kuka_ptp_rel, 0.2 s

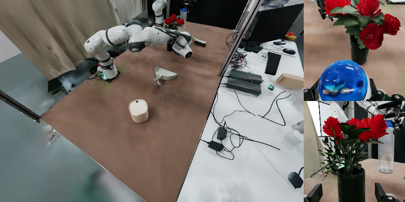R joints 12 70 40 -65 52 102 -120, 430 111 220, -66 75 1, 75 66 0, 88. L joints -1 -33 16 -152 -37 108 115, 351 459 325, 3 -70 -71, -100 -3 -1, 76. Camera 887 -1142 830, -33 51 -79, 86 51 -3

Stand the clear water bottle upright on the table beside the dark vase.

R: GRIP(88.3)
L: PTP_REL {A1 -2.37, A2 0.37, A3 -1.96, A4 -0.40, A5 -1.49, A6 0.35, A7 0.34}
L: GRIP(35.0)
